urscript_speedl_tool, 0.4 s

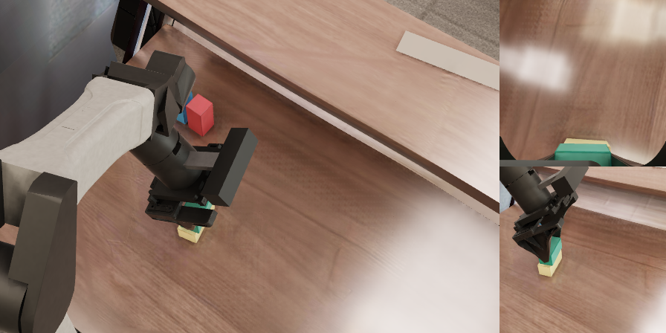R -74 785 347, 47 86 -17, -36 1 -93, 57. Camera 834, 0 89 46, 100 0 0

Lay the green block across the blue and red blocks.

speedl(in_tool([-0.015, -0.127, -0.102, 0.62, 0.01, -0.95]), a=5)
rq_move(199)
